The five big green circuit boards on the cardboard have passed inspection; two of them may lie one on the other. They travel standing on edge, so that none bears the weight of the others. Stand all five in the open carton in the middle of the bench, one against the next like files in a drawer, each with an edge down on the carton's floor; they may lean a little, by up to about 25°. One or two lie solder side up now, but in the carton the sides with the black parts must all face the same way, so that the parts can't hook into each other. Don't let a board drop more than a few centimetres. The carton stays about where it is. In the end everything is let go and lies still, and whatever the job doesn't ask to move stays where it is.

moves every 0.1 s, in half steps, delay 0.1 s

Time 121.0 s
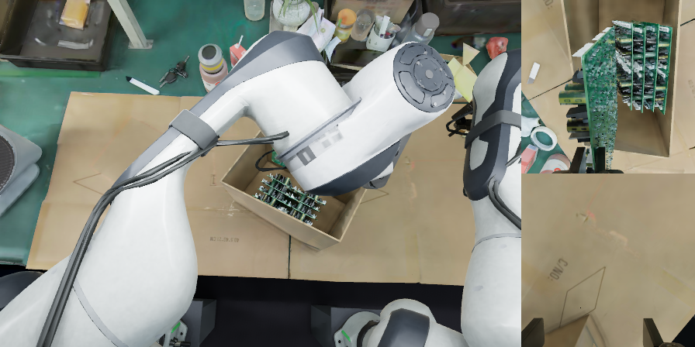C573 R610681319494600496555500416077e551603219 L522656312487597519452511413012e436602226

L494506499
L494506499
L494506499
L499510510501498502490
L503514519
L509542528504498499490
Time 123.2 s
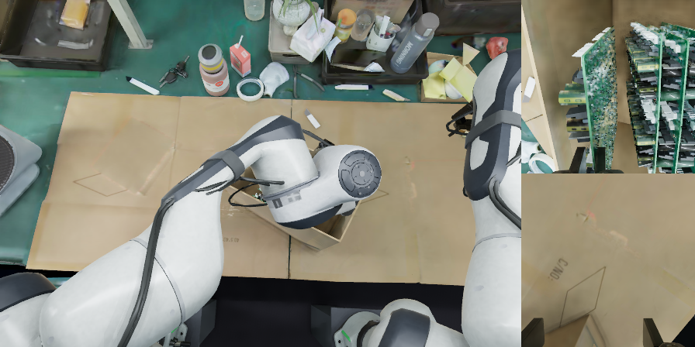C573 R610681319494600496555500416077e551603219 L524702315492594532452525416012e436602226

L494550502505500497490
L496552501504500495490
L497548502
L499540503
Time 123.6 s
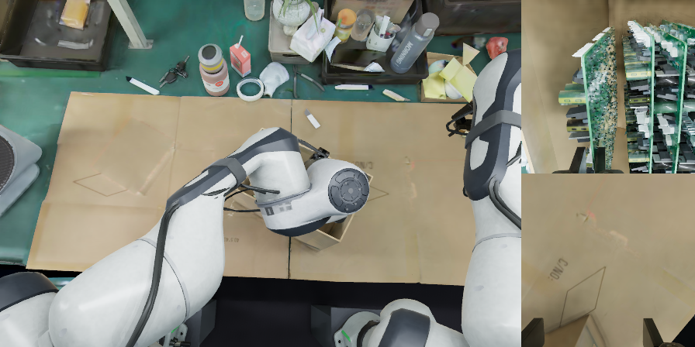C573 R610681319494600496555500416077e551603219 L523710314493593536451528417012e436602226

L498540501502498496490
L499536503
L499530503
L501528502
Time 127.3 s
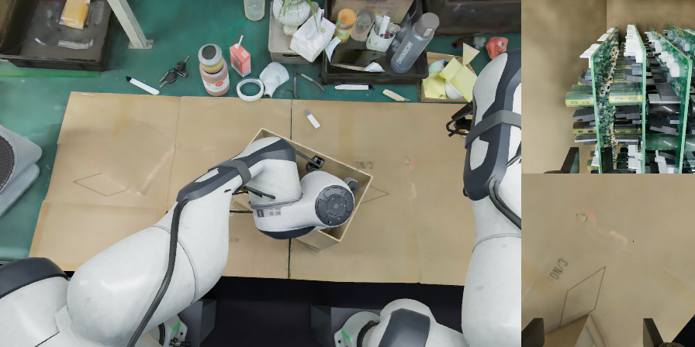C573 R610681319494600496555500416077e551603219 L522721314496592538453532418023e437603230

L497498495
L498498497
L497498495
L498498497
L497498495
L497498495
L497498495
L497498495
L497498495
L498494494
L497488492
L498474487
L500460481
L499432477
L497406471
L493384468
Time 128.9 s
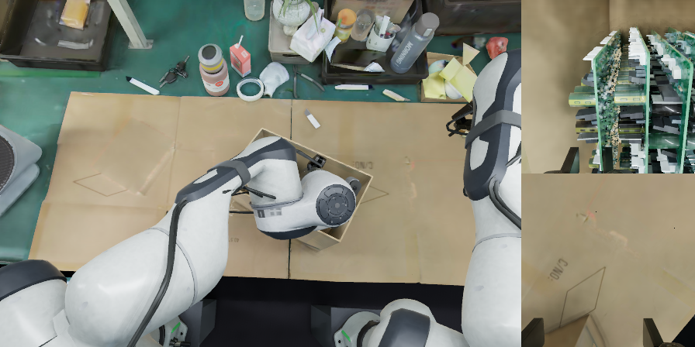C573 R610681319494600496555500416077e551603219 L523718314497592538453532418023e436603228

L492370469
L492378469
L492390469
L491418472
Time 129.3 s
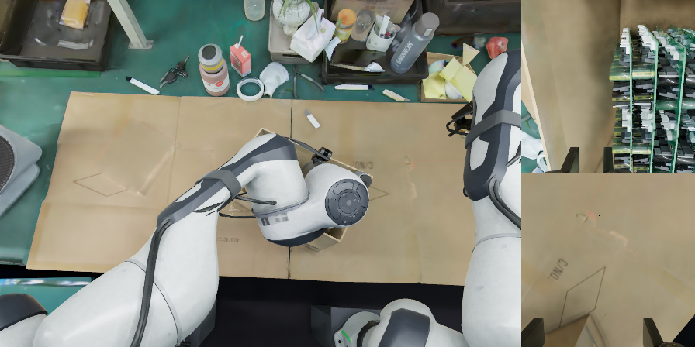C573 R610681319494600496555500416077e551603219 L524701313496592540454534418023e434601219

L493442476495502503500
L495466477492504503500
L496482476492504503500
L495490477492502503500
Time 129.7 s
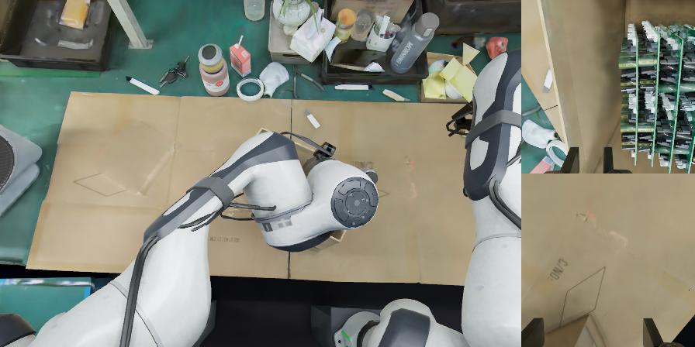C573 R610681319494600496555500416077e551603219 L523693312496591541453534419023e432601215

L495492477494502502500
L496492479494502502500
L496492479494502502500
L496490479494502502500
L496490479494502502500
L496492479494502502500
L496490479494502502500
L496492479494502502500
L496492479494502502500
L496492479494502502500
L496490479494502502500
L496490479494502502500
L495490482
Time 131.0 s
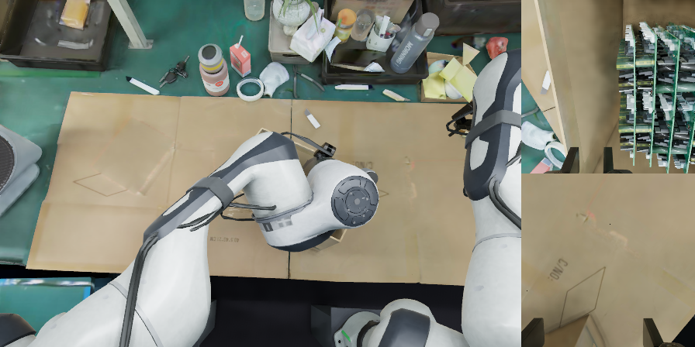C573 R610681319494600496555500416077e551603219 L523693312496592540453533418023e432601215

L495490482
L496490483
L496490483
L495490484
L495490484
L495490484
L495490484
L495490484
L496488486
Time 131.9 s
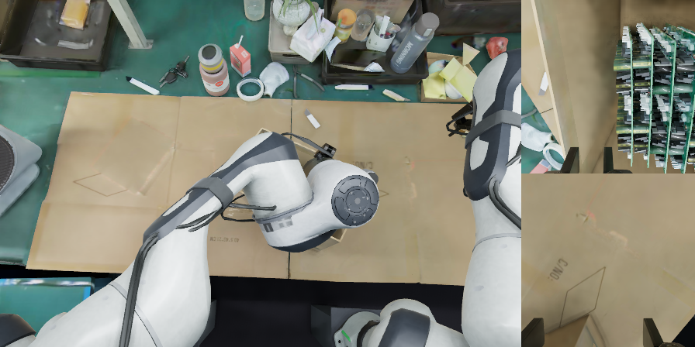C573 R610681319494600496555500416077e551603219 L523693311496592539452532418023e432601215

L496490491
L497494495
hold
hold
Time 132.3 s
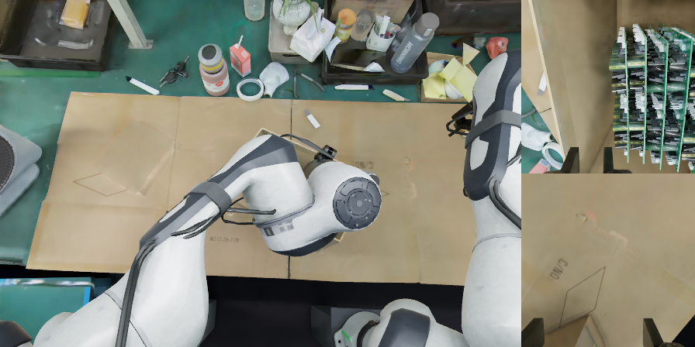C573 R610681319494600496555500416077e551603219 L523691309495592539452532418023e432601213

L498504501
hold
hold
L502504499
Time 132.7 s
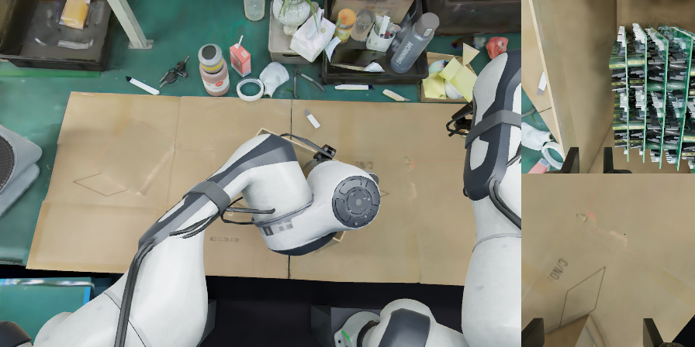C573 R610681319494600496555500416077e551603219 L523691309495592538452532418023e432601213

L502504499
L502504499
hold
hold
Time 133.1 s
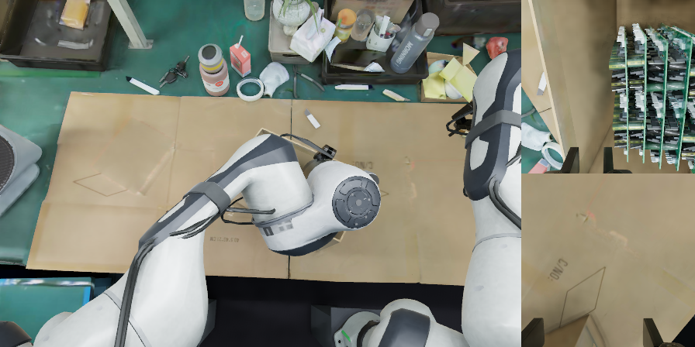C573 R610681319494600496555500416077e551603219 L523691309495592538452532418023e432601213

hold
hold
hold
hold
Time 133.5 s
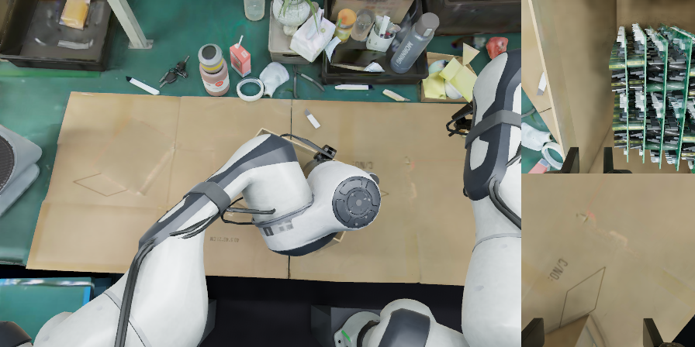C573 R610681319494600496555500416077e551603219 L523691309495592538452532418023e432601213

hold
hold
hold
hold
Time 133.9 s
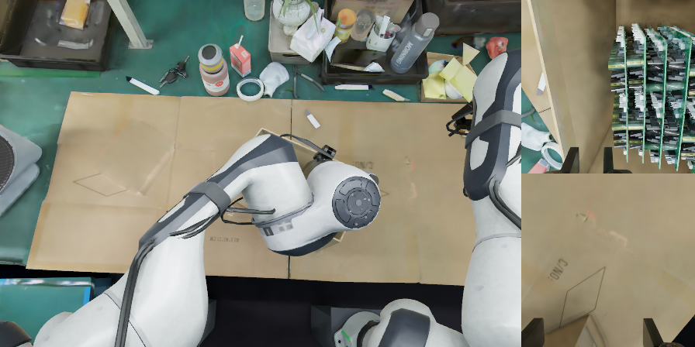C573 R610681319494600496555500416077e551603219 L523692309495592538452532418023e432601213

done
